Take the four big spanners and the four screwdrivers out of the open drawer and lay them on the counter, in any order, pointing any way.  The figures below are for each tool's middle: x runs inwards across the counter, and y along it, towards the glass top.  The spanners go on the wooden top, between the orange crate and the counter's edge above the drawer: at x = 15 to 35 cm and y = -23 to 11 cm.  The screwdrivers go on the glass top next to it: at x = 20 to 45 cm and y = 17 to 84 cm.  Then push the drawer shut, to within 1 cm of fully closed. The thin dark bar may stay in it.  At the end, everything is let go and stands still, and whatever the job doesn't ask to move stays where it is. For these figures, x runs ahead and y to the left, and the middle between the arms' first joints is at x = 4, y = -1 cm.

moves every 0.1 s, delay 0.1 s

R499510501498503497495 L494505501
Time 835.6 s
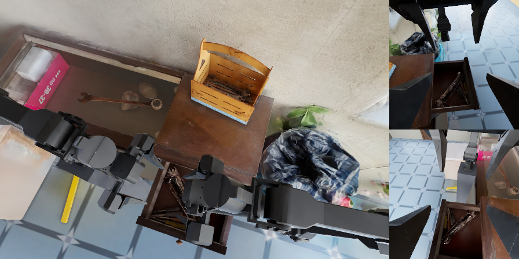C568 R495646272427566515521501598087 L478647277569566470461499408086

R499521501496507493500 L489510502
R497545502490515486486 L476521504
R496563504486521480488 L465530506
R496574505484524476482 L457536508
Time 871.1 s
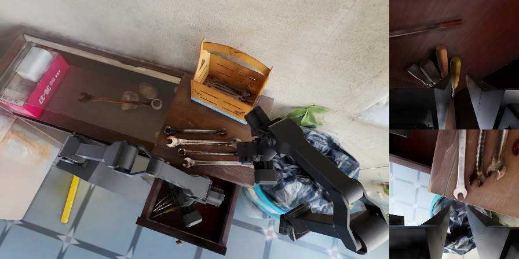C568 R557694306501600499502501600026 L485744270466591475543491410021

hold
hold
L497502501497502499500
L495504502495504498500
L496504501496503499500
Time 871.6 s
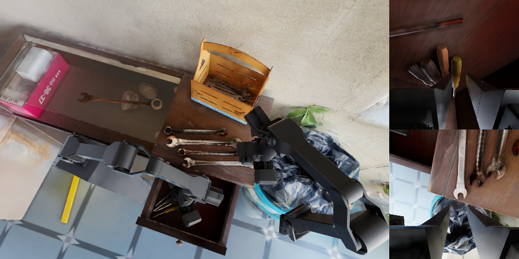C568 R557694306501600499502501600026 L485745270466590474541489410021

L498504500
L499503498
L499504497
L499504496
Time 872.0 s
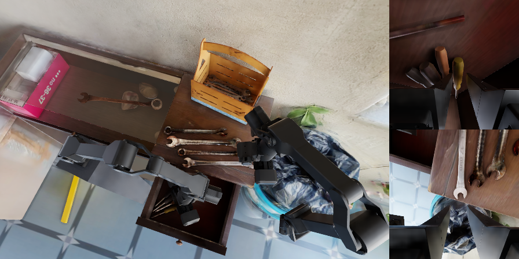C568 R557694306501600499502501600026 L484746270467590472539486409021

L500504494
L500506494
L498509496
L497508498
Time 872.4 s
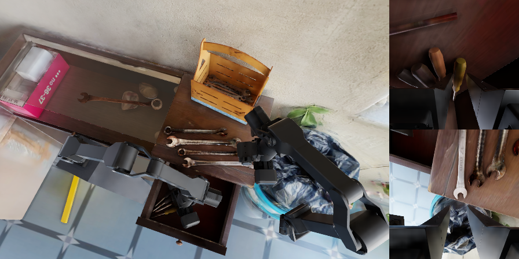C568 R557694306501600499502501600026 L484748268467590472539486409021

L499504499
L499503500500500500478
L499503500500500500478
L499503500500500500485
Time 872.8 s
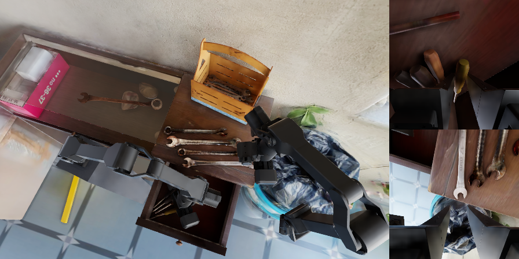C568 R557694306501600499502501600026 L484748268467590472539486409015

L498504499500500501486
L498503500500500501486
L500503500
L499503500
L499503499
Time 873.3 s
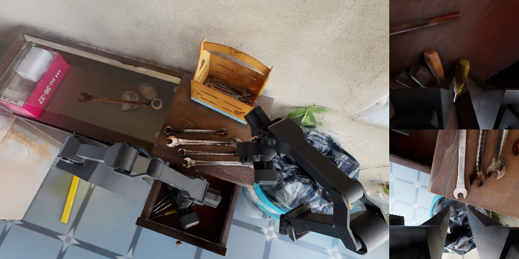C568 R557694306501600499502501600026 L483748268467590471539486409015

L499503500
L498503500
L500500501
L502497502
L503485501500502500490
L504473501500505500490
L501460496500509500490
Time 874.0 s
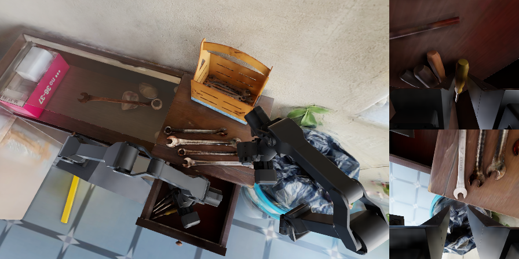C568 R557694306501600499502501600026 L485745269466590472538486409014

L499454493501512499490
L499449501504506497490
L501447512507500495490
L501450531509493494490
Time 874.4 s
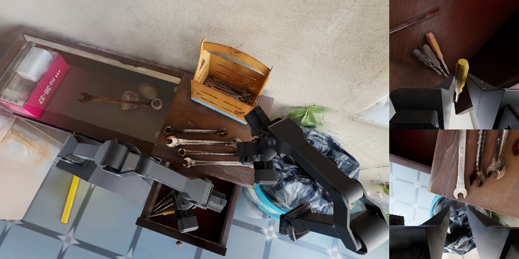C568 R557694306501600499502501600026 L485726268466591478527487405014

L500454542510490493490
L493465557508491496490
L487473564506495499490
L478482569503499501490
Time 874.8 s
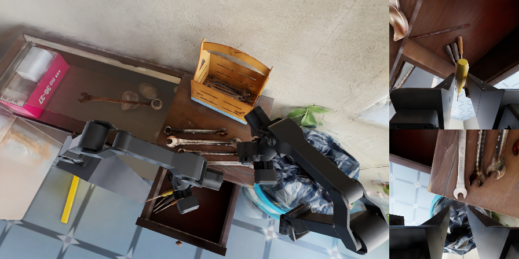C568 R557694306501600499502501600026 L485710283475596486537496407014

L473485569502500502490
L462492563501501503490
L453496556500500503490
L447501549500500504490
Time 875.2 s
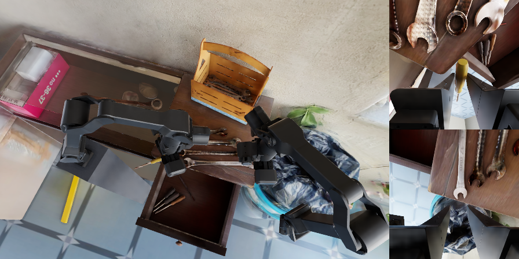C568 R557694306501600499502501600026 L471704313472595487538499407014

L446501547500500503490
L445501547500501503490
L445501547499501504490
L445501547500501504490
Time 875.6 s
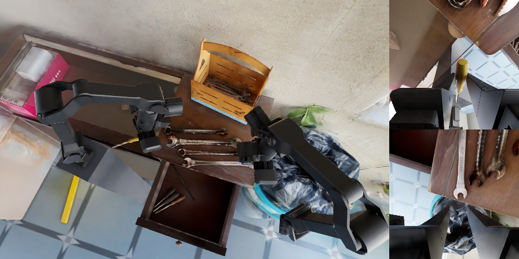C568 R557694306501600499502501600026 L450704332468594486538499407014

L445500547500500503490
L446501546500500503490
L448503544499500504490
L456510537499501503490
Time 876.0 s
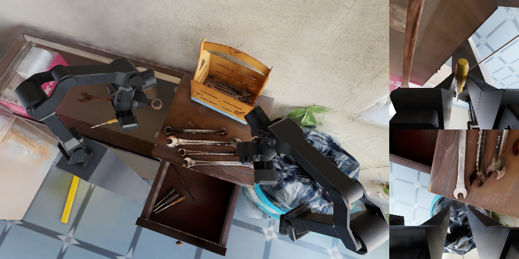C568 R557694306501600499502501600026 L428704350464592485538500407014

L464516531
L477519519
L487519511
L496514503
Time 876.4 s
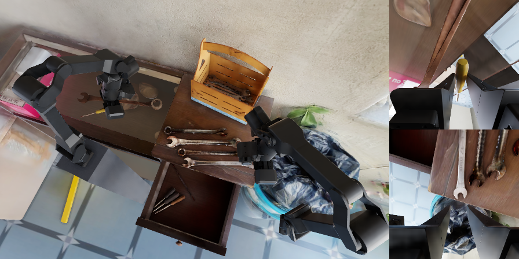C568 R557694306501600499502501600026 L416709361463592485537499407014

L499509501
L500504499
hold
hold
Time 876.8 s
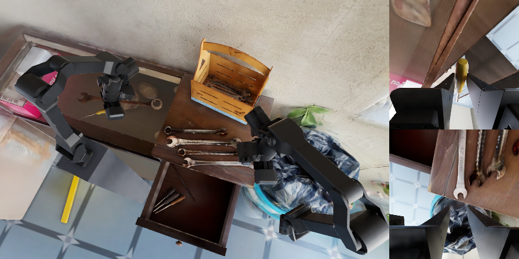C568 R557694306501600499502501600026 L415713361463592485537499407014

hold
L499499500
L499498500
L500498499500500500514
L501499500500500500509
L502494498500500499508
L503489497501500499495
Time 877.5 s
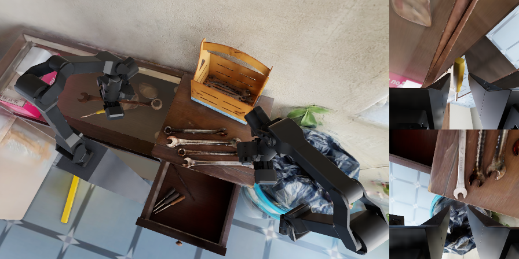C568 R557694306501600499502501600026 L415712361463592485537499407027

L515481484503500495500
L526477471504499490500
L539484454504499491500
L546493445504498494500
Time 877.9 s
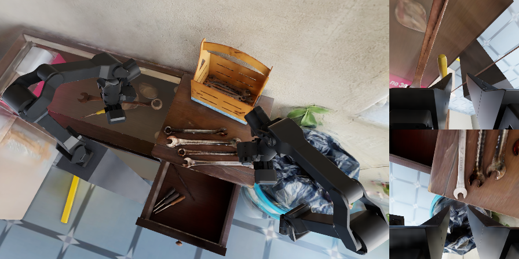C568 R557694306501600499502501600026 L423705353471595489537500407022

L550499440503497496500
L549500440502497497500
L550500440503497498500
L551500439503497498500
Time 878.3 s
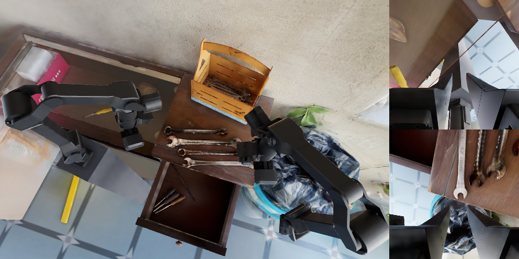C568 R557694306501600499502501600026 L441704330475596493540504408022

L551500438502497498500
L551500437502497498500
L551502437503497498500
L551503437503497498500
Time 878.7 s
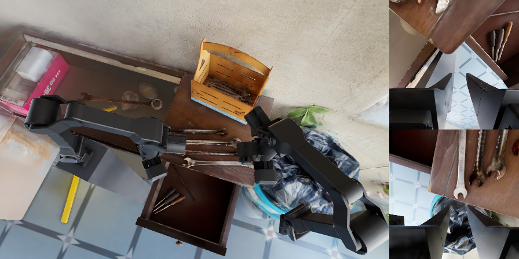C568 R557694306501600499502501600026 L462705305478597497543507410022

L548511442504496496500
L544519447506496494500
L535535458506496494500
L528545468505497494500
